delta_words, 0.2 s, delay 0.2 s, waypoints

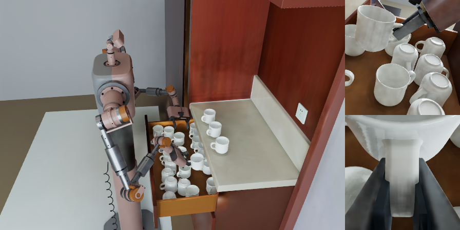R 95 1277 1350, 62 76 19, 26 3 -96, 9. L 60 1177 1588, 16 23 -96, -95 -21 -21, 78. Camera 1440, 0 56 83, 100 0 0

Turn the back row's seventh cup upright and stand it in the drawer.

R right 24 down 71 near 7 tipnear 1 cw 6 tipright 2 close 9 L down 2 away 1 tipaway 0
